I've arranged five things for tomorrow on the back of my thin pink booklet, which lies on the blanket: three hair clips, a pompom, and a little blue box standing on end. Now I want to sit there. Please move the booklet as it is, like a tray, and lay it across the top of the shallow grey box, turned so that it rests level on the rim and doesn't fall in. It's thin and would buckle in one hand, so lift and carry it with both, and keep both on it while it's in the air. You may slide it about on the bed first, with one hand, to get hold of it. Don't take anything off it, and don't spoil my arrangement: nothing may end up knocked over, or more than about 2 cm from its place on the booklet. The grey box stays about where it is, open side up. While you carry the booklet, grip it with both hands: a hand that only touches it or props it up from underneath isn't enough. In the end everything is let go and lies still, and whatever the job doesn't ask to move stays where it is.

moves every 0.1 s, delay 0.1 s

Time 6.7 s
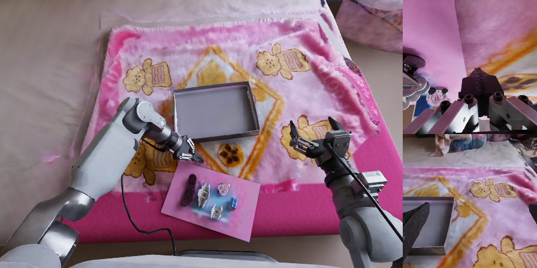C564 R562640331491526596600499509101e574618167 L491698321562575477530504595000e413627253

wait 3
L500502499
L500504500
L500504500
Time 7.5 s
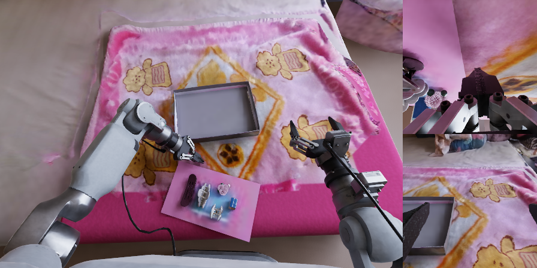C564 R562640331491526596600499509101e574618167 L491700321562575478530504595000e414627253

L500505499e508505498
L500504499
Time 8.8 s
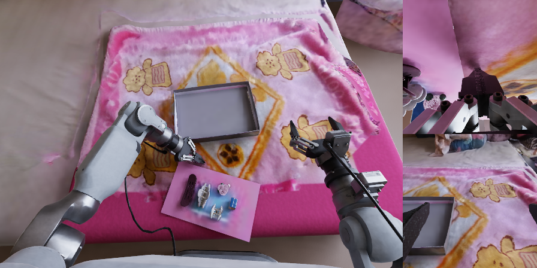C564 R562640331491526596600499509101e574618167 L491701319564574478529502596000e415629250

L493504483
L492504484499498501500
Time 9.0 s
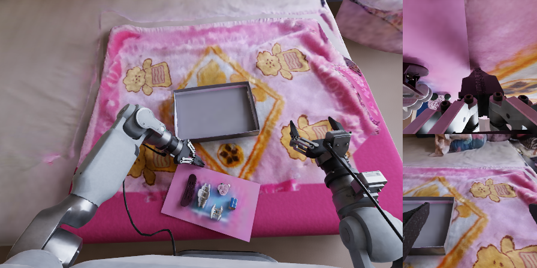C564 R562640331491526596600499509101e574618167 L491701317564574479529502596000e414629248

L492504484499497501500
L492504483499497501500e496503478
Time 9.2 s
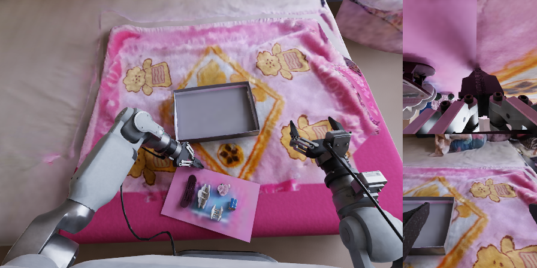C564 R562640331491526596600499509101e574618167 L490701315564574480527502596000e413629245

L493504482499497501500e498503477
L493504482499496501500
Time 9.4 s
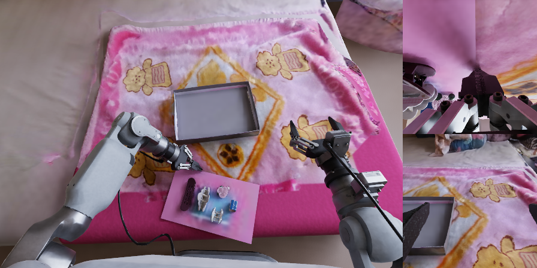C564 R562640331491526596600499509101e574618167 L489701312565574483523502597000e412629240

L495504487
L494504488499499502500
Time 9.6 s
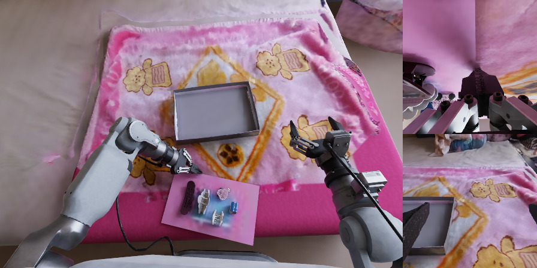C564 R562640331491526596600499509101e574618167 L489701311566574484522502598000e412629238

L494504488499498502500
L494504488
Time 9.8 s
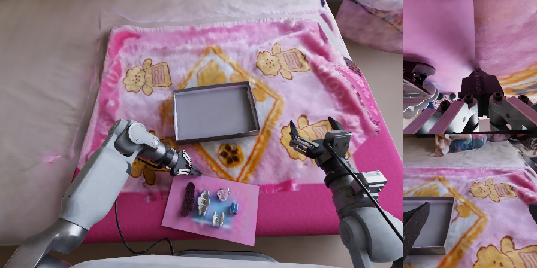C564 R562640331491526596600499509101e574618167 L488701310565574485520502598000e411629236

L494504488499498501500
L494504488499497501500
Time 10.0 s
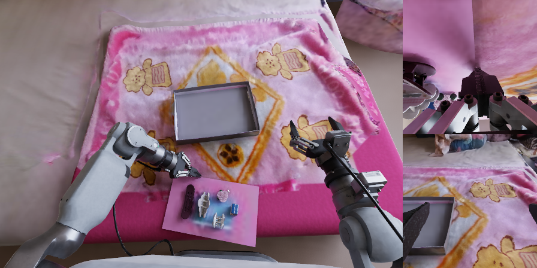C564 R562640331491526596600499509101e574618167 L488701308566574486519502598000e410629234

L493504487
L494504489499499501500e503502487
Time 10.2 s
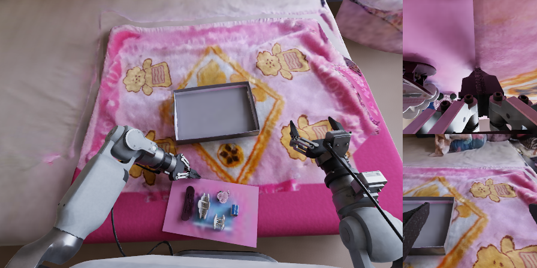C564 R562640331491526596600499509101e574618167 L487701307566574487517502599000e410629232

L495504493e504502491
L497504495
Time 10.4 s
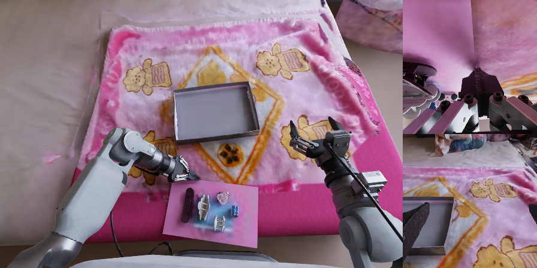C564 R562640331491526596600499509101e574618167 L487701306566574488516502599000e410629230

L498504495
L498504495
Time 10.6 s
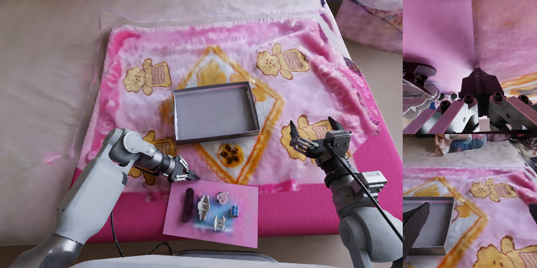C564 R562640331491526596600499509101e574618167 L487701306566574488516502599000e411629229

L497504495
L497504495
L498504495
L498504495
L497504492499499501500
L496504490
L495504486499497501500
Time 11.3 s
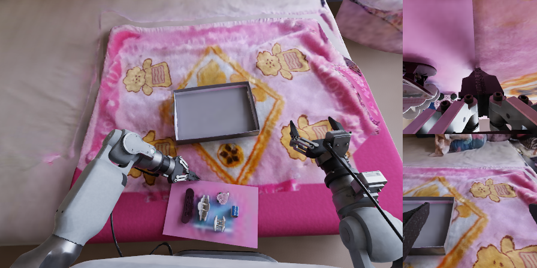C564 R562640331491526596600499509101e574618167 L486701305567574489514502599000e410629227

L493504485499496502500
L493504483498496502500
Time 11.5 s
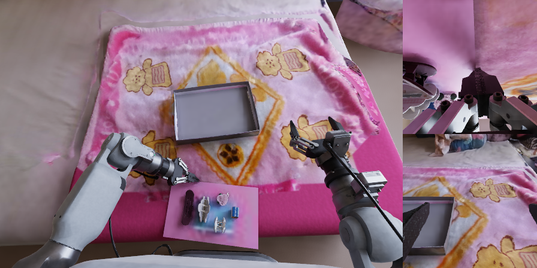C564 R562640331491526596600499509101e574618167 L486701303567574491511502599000e410629225

L493503483499497501500
L493504484499497501500e503499478
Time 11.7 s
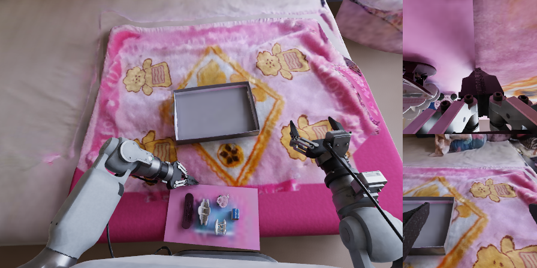C564 R562640331491526596600499509101e574618167 L485701301567574493508502600000e410628220

L494504486499497501500e506501480
L496503488499497501500
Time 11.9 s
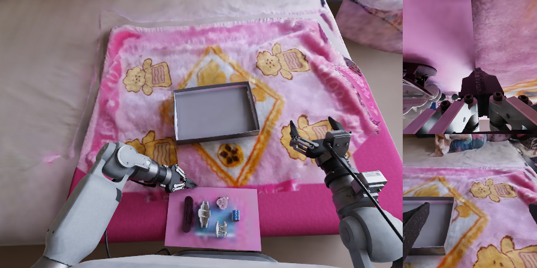C564 R562640331491526596600499509101e574618167 L484701299567574494506502600000e410628217

L496503488
L496504488499498501500
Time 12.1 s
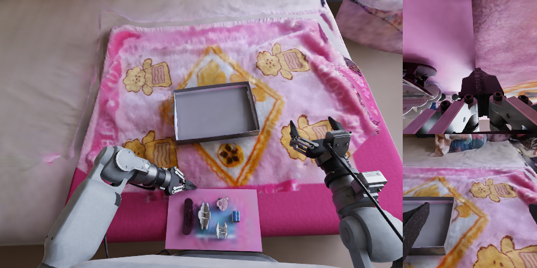C564 R562640331491526596600499509101e574618167 L484701298567574496504502600000e411628214

L495504488499497501500
L496503490
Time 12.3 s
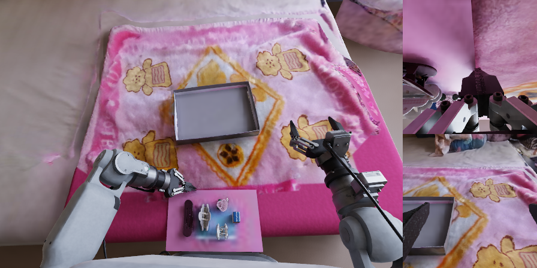C564 R562640331491526596600499509101e574618167 L483701296567574497501502600000e410628212

L497503493e505501494
L497504495e505502497
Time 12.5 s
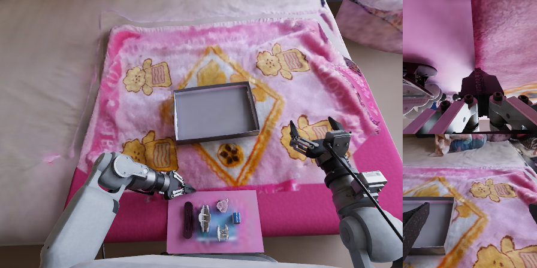C564 R562640331491526596600499509101e574618167 L483701296567574497501503600000e411628211

L498503496
L498503496
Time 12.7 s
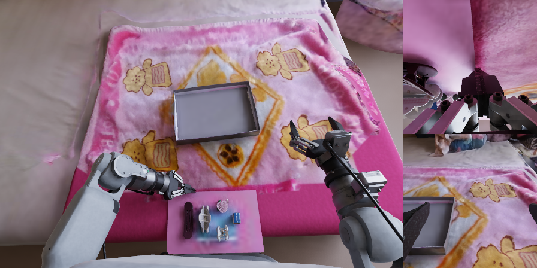C564 R562640331491526596600499509101e574618167 L483701296567574497501503600000e412628211

L498504496
L498504496
L498503496
L498503496
R498503494500500503500 L498503500
R496506488500501506500 L497502505
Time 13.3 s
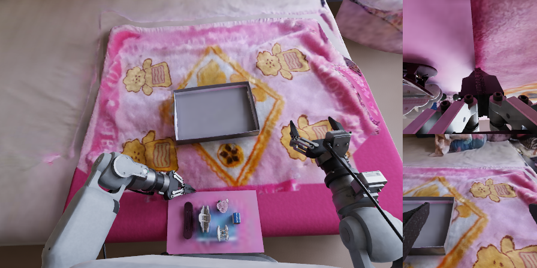C564 R562640330491525596600502509101e573617166 L483701296567574497502503600000e412628212

R493512478499502510491e506481482 L495491506502501500500
R490515472499502514491e511475478 L493480506505501500500
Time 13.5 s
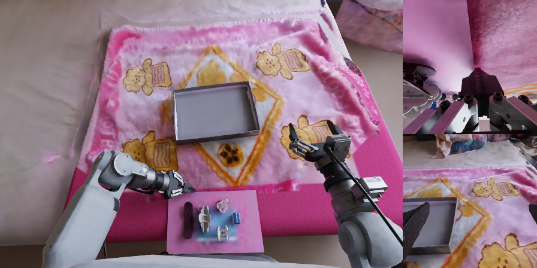C564 R561641327491524597599508507099e574615163 L483701297567574497502502600000e411628212

R487519469498501514487 L489472505512502499500
R489519469498502514492 L485470504517503498500
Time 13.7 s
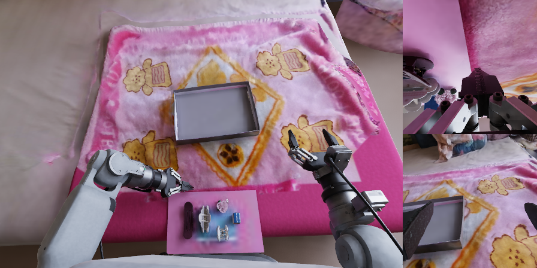C564 R558644321489524597598518507091e574610159 L481695299568574502503494600000e409626209

R489517469499502514489e506476482 L477476499518503498500
R489518469499502514492e514476485 L473480498518503499500e499484462
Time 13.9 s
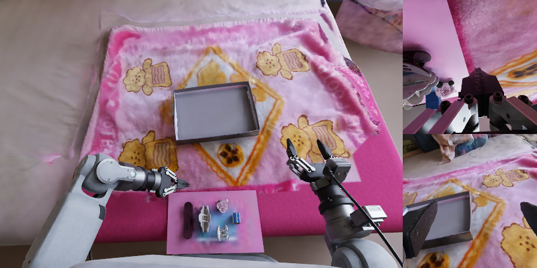C564 R556647314488522597595531504083e575604154 L476688299570571512506477597000e407622200

R488520469498501514489 L471486490518502499500e507484456
R487520469498501514493 L472489487518501498500
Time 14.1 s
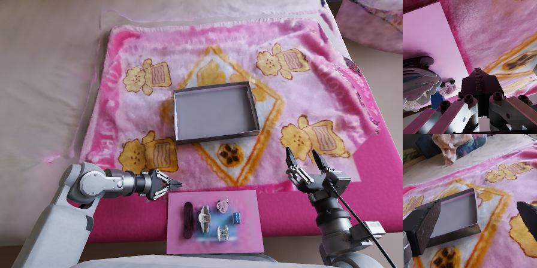C564 R554650309487521597592539504079e576601152 L472686299571568519507466594000e407619194

R489519469499502514490e506482490 L474495476517502498500
R489519469499503515493e511483493 L478497473517503498500
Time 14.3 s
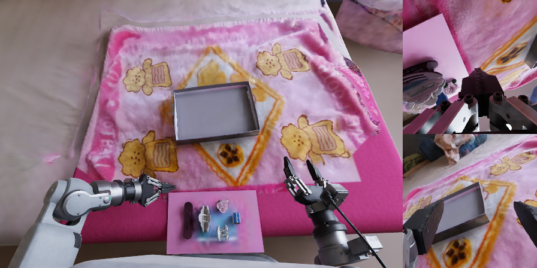C564 R552652304487519597587549502074e576598150 L466684295572563527508453588000e409614185

R488520469498501514489 L482500468516502498514
R488520469498501514492 L483502468516502499508e463444476
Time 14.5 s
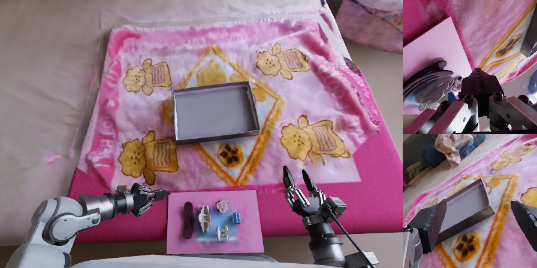C564 R549656298486518597582558501068e577595149 L463683290574558534509441581002e408608177

R489519469498502514489 L486505465516502498508e433427497
R489520469498502514493e502492496 L489506457517505499500e434430511
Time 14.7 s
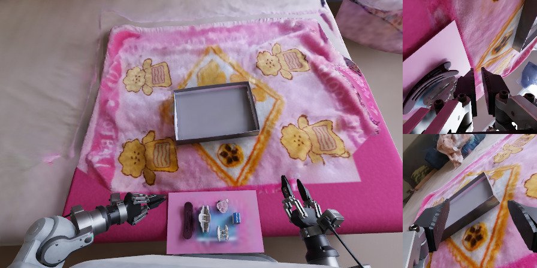C564 R547659292485517597575566500062e577593148 L460682287574553541508432573008e400598175

R489519470499502514490e502494498 L493509450518506497507e459449508
R489520470499501514493 L493509448519506497505e482470501
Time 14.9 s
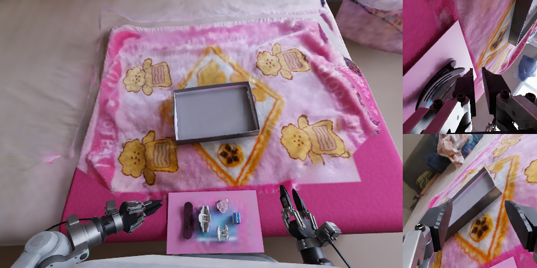C564 R544662285485515598566576499055e577592147 L458683278577544547509421560013e391587176

R489521469499502514489 L494511449519505497508e496487497
R490521470498502514492 L494513453517504497506
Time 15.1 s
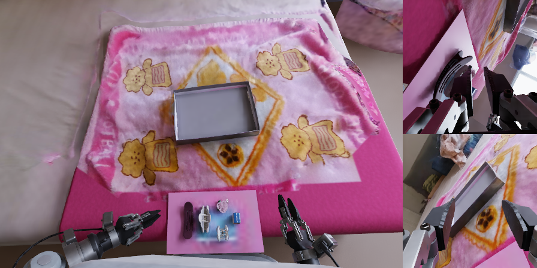C564 R543665280485514598559580498050e577591147 L457683272579537549509414550016e391585175

R489521470498502514489 L495515460515503498509
R489521470499502514492 L496515467516502498506e498513511
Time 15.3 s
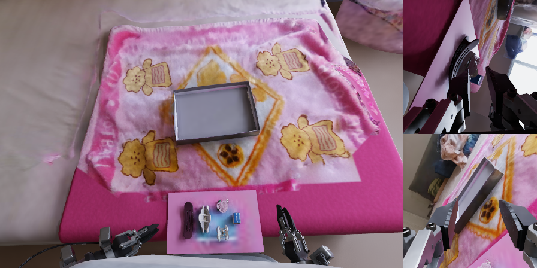C564 R541668275485513598551586497044e575591146 L456685263581529551509408539021e391586175

R489522470498502514489 L498515468517502498508e498519515
R490522472498502514493 L500518464516504498505
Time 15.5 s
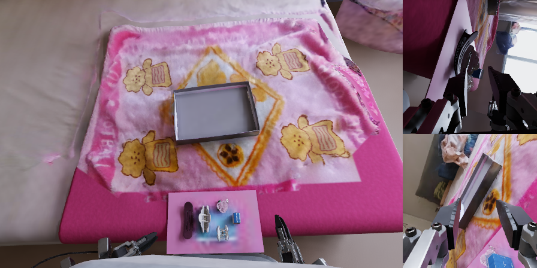C564 R539673267485511598539592495037e572592146 L456687255582518554507403522026e392591178

R490522473499502514490 L500519467516503498500
R489523473499502514493e499512506 L500520470516503499500
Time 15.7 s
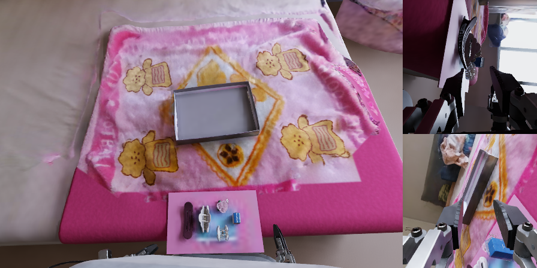C564 R537675263485510598531595495033e571593146 L456689250583511554506401512028e395596179

R490524473499502514500e502513508 L499514483509502500500
R488524473499500514500 L499509496
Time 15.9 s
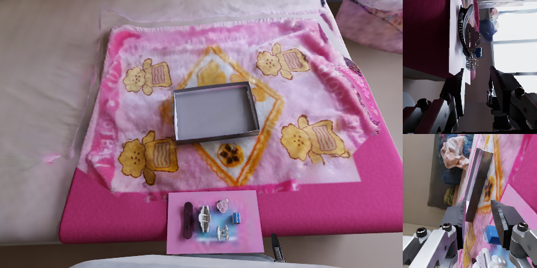C564 R535679258486509599521598494029e571596148 L456693245584507553505400504028e397600180

R493516483499500508500
R495514487499501506500
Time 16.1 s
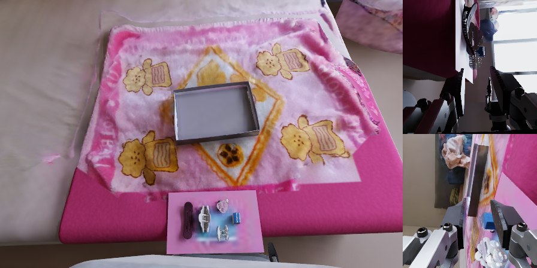C564 R534683253486509599514599493029e570598149 L455693246584507554506400504028e398601180

R495514487500502509500e504513509
R494516485499501509500e506514511 Le494499506
